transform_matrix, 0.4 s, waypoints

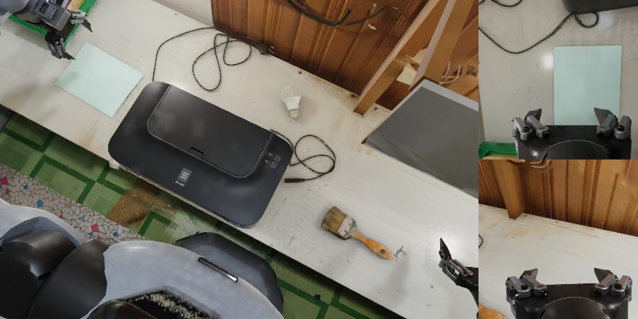R 410 -454 137, 75 30 -60, 37 -93 0, 90. L 428 603 149, 19 0 -98, -98 4 -19, 84. Camera 133 -21 1018, 23 12 -96, 47 -88 0
right matrix: 0.555 0.369 0.746 0.410 0.219 -0.930 0.297 -0.454 0.802 -0.002 -0.597 0.137; gripper: 0.090
left matrix: -0.041 -0.981 0.189 0.428 -0.999 0.040 -0.005 0.603 -0.003 -0.189 -0.982 0.149; gripper: 0.084

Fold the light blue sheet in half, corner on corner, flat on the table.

left matrix: -0.046 -0.968 0.246 0.412 -0.999 0.044 -0.012 0.599 0.000 -0.246 -0.969 0.174; gripper: 0.089
